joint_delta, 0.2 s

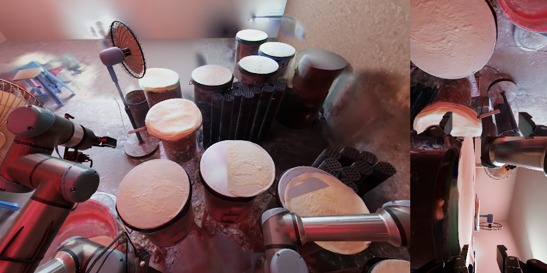R joints -4 -22 41 -19 -64 -90, 208 -848 855, 50 87 0, 0 0 100, 40. L joints 73 -126 113 -104 -81 -15, 374 375 1163, 48 3 -88, -1 100 2, 87. Camera -60 -31 1703, 67 1 -75, 0 -100 -1

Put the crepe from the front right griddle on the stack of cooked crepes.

R502507519474501500500
